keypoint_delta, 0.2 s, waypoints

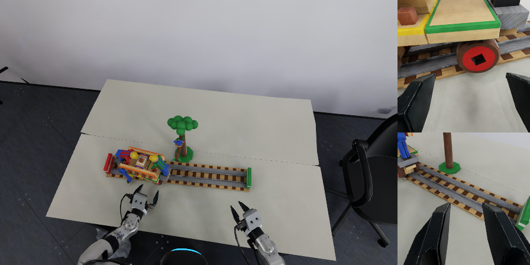R 150 908 207, -46 27 85, 88 0 48, 30. L -193 1033 304, 30 26 92, 94 9 -33, 68. Camera 1073, 1 87 49, 100 -1 0

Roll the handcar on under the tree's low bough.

R500500500504500502496500498 L506500506505495500496504501
